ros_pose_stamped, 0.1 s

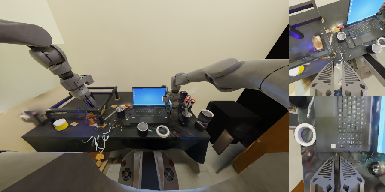R 360 -225 56, -4 -2 -100, 100 -1 -4, 21. L 218 376 262, 24 -9 -97, -38 -93 0, 33. Base. Camera -236 26 613, 86 0 -51, 0 -100 -1
right_pose: {position: {x: 0.3604, y: -0.2254, z: 0.0563}, orientation: {x: -0.710, y: -0.704, z: 0.021, w: 0.008}}
right_gripper: {position: 0.0210}
left_pose: {position: {x: 0.2181, y: 0.3761, z: 0.2615}, orientation: {x: 0.973, y: -0.190, z: 0.126, w: 0.024}}
left_gripper: {position: 0.0328}
base: {forward: 0.0000, left: 0.0000, turn_left: 0.000}

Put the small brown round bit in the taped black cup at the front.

right_pose: {position: {x: 0.3591, y: -0.2237, z: 0.0467}, orientation: {x: -0.710, y: -0.704, z: 0.021, w: 0.011}}
left_pose: {position: {x: 0.2179, y: 0.3763, z: 0.2615}, orientation: {x: 0.973, y: -0.190, z: 0.126, w: 0.024}}
left_gripper: {position: 0.0334}
base: {forward: -0.0002, left: 0.0001, turn_left: 0.001}
